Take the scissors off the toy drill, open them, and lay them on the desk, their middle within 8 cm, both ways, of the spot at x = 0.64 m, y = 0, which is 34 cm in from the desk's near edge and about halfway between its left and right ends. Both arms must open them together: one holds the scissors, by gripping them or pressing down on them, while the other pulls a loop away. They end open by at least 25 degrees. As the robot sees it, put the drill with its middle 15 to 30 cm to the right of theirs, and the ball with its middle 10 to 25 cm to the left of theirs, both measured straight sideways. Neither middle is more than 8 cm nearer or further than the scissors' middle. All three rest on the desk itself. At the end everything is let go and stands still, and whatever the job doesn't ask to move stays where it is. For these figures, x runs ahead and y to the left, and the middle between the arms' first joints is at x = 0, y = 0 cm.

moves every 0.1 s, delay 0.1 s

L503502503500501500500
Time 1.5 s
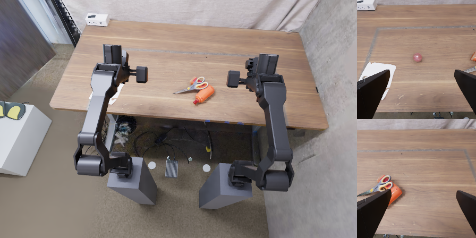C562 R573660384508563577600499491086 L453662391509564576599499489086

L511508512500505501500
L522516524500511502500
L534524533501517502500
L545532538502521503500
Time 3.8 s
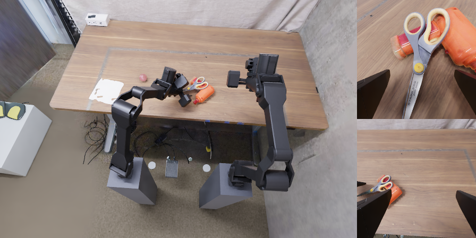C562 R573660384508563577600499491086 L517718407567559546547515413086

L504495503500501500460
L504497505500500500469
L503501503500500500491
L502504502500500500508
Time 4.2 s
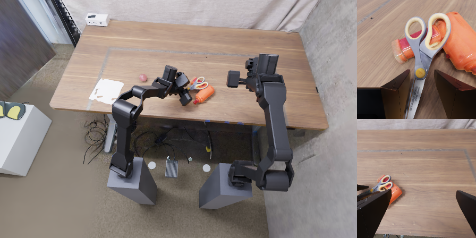C562 R573660384508563577600499491086 L518717409567559545546515413037

L503502503
L503503503
L502502503
L503503502
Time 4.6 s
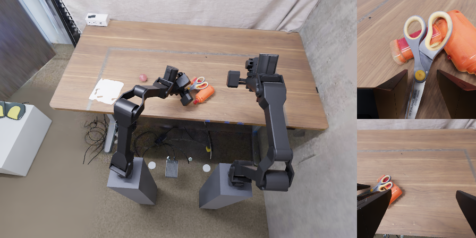C562 R573660384508563577600499491086 L519719409567559545546515412038

L503503503
L503502502
L503502503
L503502503
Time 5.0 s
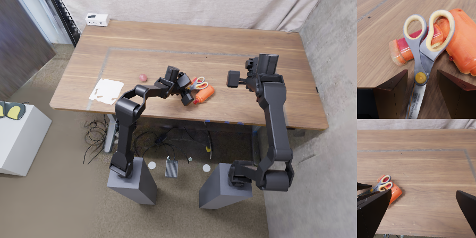C562 R573660384508563577600499491086 L520720410567559545546515412038

L502502503
hold
hold
hold
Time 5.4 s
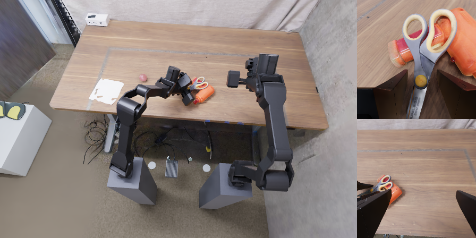C562 R573660384508563577600499491086 L521720411567559545546515412038

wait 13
L500500499500500500462
L500500499500500500462
L500500500500500500476
L500500500500500500481
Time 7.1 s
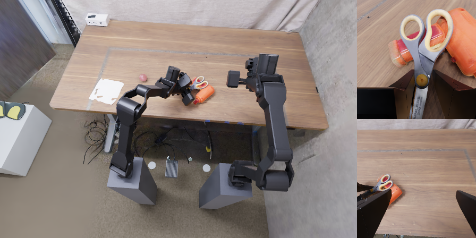C562 R573660384508563577600499491086 L521720411567559545546515413020

L500500500500500500481
L500500500500500500481
L500489500
L500477500
L500470500
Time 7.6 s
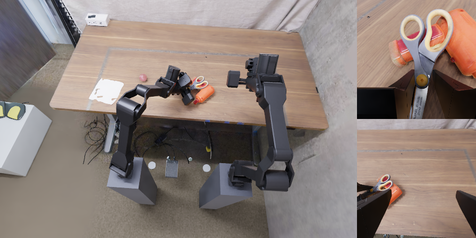C562 R573660384508563577600499491086 L521718411567559545546515413020

L500469500
L500482500
L500494500
hold
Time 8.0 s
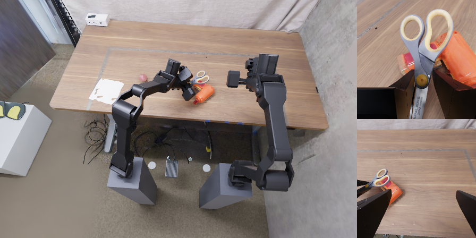C562 R573660384508563577600499491086 L521709411567559545546515413020

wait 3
L500499502
L500500508499499501490
L499499516499499502490
L498499522499498504490
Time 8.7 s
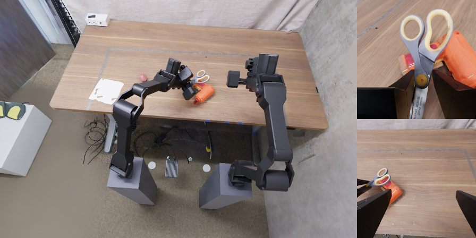C562 R573660384508563577600499491086 L521709413566560545547514413020

L496500527499498505490
L495501531498498506490
L492502532497497507490
L490501532498497507490
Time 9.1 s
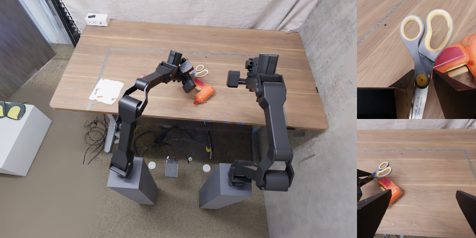C562 R573660384508563577600499491086 L520710424560565546548516414020

L489503530498497507490
L488504528497498507490
L487505524497498507490
L486503520497498506490
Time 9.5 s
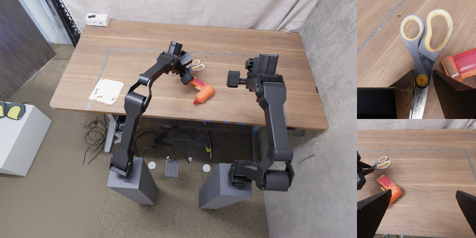C562 R573660384508563577600499491086 L516712436552573545549518415020

L487504516497498505490
L489504513498499504490
L492504509499499503490
L495503504
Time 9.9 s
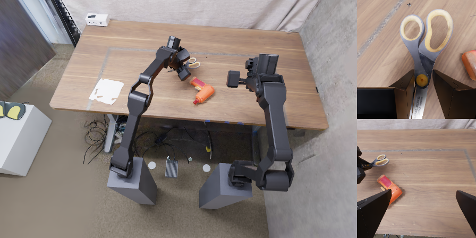C562 R573660384508563577600499491086 L512713442546577544550518415020

L498501501
hold
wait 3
L500504500
L500507500
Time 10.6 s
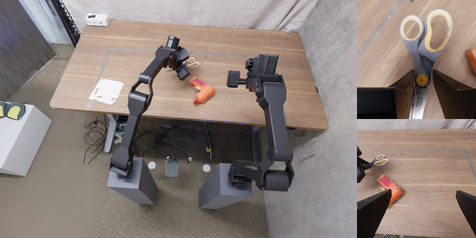C562 R573660384508563577600499491086 L511714443545578544550519416020

L500509501
L500508501
L500508500
L500507500
